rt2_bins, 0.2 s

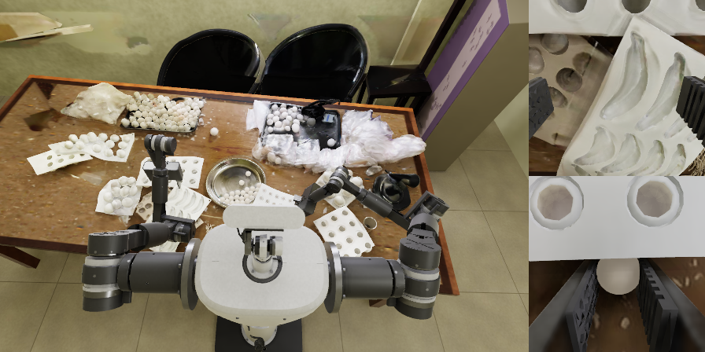R 427 -161 22, 15 39 -91, 94 -34 0, 23. L 475 417 112, -4 -2 -100, -1 -100 2, 80. Camera -197 7 1228, 55 -1 -84, 2 -100 2

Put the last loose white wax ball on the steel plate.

0 125 118 137 128 128 128 255 128 128 128 128 128 128 0
